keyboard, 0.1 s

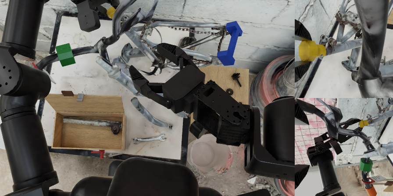R -6 499 201, -65 33 69, -75 -10 -66, 72. L -122 733 468, 33 93 18, -92 36 -16, 40. Camera 1051, 0 98 22, 100 0 0

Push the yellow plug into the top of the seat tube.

L> d1 x40
